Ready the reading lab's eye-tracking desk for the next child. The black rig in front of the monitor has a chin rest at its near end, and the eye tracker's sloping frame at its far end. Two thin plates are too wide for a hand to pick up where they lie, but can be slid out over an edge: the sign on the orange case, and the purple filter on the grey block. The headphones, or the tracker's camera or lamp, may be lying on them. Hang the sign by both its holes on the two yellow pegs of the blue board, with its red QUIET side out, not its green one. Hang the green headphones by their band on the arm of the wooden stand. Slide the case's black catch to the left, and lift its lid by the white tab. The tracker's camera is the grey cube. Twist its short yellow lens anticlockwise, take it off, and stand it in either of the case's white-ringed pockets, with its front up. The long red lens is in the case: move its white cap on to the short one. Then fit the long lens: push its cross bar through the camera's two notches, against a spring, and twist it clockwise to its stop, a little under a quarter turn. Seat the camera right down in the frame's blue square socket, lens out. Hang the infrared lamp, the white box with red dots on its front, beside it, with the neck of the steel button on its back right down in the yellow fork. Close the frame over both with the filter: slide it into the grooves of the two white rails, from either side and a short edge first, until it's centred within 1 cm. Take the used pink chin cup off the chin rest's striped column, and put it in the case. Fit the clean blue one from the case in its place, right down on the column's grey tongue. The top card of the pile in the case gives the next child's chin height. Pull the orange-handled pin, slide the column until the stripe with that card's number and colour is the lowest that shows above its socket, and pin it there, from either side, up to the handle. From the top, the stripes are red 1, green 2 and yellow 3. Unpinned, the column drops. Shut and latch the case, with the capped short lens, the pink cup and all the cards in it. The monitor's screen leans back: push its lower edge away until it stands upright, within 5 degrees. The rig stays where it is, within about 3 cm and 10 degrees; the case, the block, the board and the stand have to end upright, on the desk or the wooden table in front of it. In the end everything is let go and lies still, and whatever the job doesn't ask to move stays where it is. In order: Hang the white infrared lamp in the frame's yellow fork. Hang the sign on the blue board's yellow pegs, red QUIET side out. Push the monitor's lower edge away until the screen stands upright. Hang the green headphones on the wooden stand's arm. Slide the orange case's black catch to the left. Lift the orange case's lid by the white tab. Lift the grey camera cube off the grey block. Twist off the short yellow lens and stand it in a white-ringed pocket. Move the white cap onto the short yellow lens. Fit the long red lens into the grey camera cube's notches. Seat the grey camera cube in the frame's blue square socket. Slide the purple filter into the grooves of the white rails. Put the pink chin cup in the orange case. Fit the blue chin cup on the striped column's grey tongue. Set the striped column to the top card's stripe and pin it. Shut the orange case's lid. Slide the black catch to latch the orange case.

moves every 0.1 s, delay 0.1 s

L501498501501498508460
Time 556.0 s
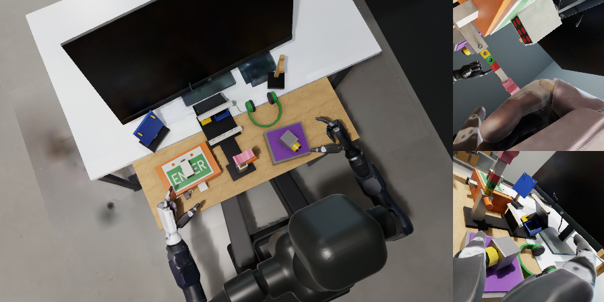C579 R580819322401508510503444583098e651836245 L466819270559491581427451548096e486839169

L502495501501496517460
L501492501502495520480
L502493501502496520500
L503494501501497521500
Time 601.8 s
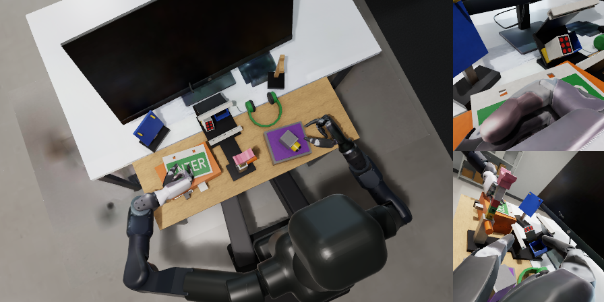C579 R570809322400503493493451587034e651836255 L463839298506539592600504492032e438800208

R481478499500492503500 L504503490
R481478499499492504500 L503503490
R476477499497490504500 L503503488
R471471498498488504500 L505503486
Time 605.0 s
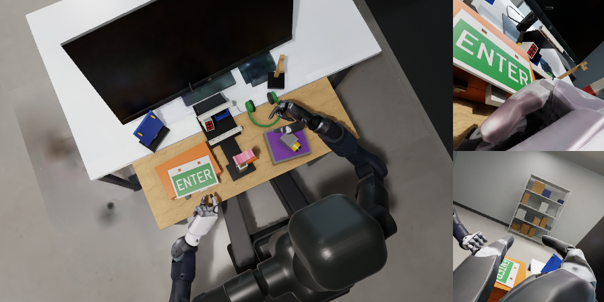C579 R540778321415484450459460582034e631830293 L486835270505521598562422513032e468829170

L500501505506489480500
L500502506505490480500e546526505
L500503507505490480500e549525507
L499502507505489480500
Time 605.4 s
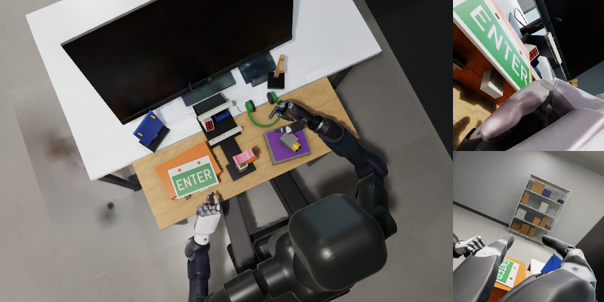C579 R540778321415484450459460582034e631829293 L488838272500516599538409515032e483839170

L498500505504492488500
L496499504503493490500
L495500504504492487500e534511508
L495501503503492488500e535510508
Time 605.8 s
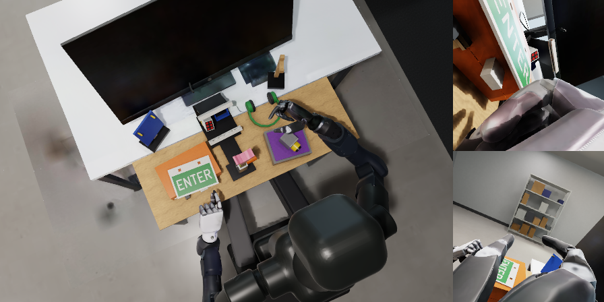C579 R540778321415484450459460582034e631829293 L490839273495513599520403514032e496844173

L498502503503492486500
L498502504504492485500
Re504497502 L496502503503493487500
Re504497502 L495500502502495493500
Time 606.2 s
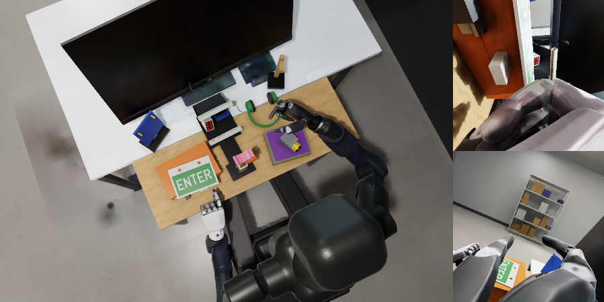C579 R540778321415483450459460582034e631829293 L491841275489511599501401511032e507847175

L494498500501497498500e511502504
L493498500501497499500e508501503
L491498499501497499500
L493498500
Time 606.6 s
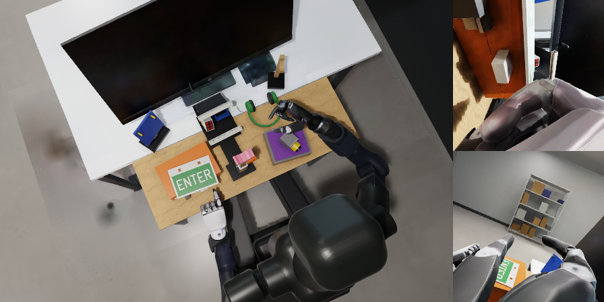C579 R540778321415484450459460582034e632829293 L491841275488510599497401510032e511848176

L495498500
L496498500
L497499500
L498499500
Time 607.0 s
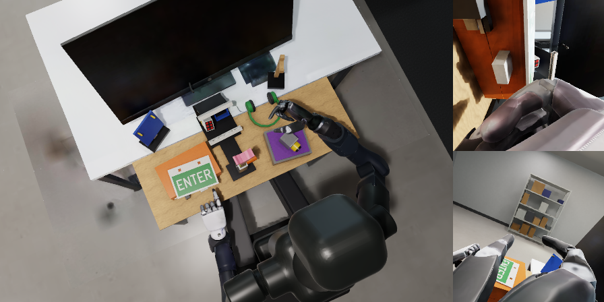C579 R540778321415484450459460582034e632829294 L491841275488510599497401510032e511848176

hold
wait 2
L498500508500498500500
L497501514
L498500516500498500500
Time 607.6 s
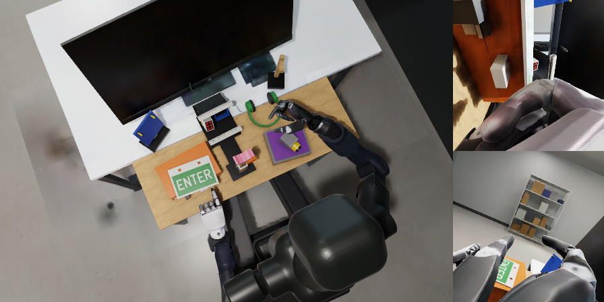C579 R540778321415484450459460582034e632829294 L490841276486510599496401509032e511848178

L499500510
L501500508e509503509
L500501508e510503510
L500501509500499500500
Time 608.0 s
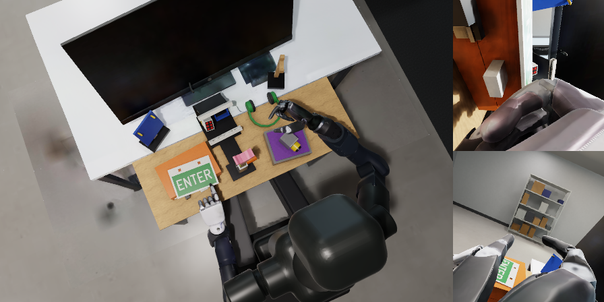C579 R540778321415484450459460582034e632829294 L488841280483510598497400509032e512849182

L501501509
L501501509
L501501509499499500500
L501500506
